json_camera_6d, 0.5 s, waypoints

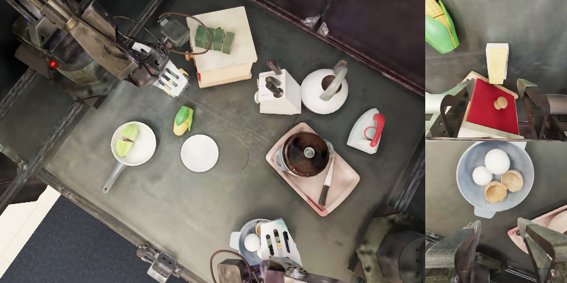R 139 227 570, 13 14 98, -21 -97 16, 47. L -100 -168 698, 28 -14 95, -77 -62 14, 62. Camera 726, 0 -17 -99
{"right": {"position": [0.139, 0.227, 0.570], "rotation": [-0.969, 0.223, 0.103, -0.205, -0.965, 0.161], "gripper": 0.047}, "left": {"position": [-0.100, -0.168, 0.698], "rotation": [-0.569, 0.772, 0.284, -0.772, -0.620, 0.140], "gripper": 0.062}}

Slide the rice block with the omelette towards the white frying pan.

{"right": {"position": [0.139, 0.227, 0.570], "rotation": [-0.969, 0.223, 0.103, -0.205, -0.966, 0.160], "gripper": 0.046}, "left": {"position": [-0.098, -0.168, 0.710], "rotation": [-0.578, 0.767, 0.280, -0.776, -0.622, 0.103], "gripper": 0.062}}
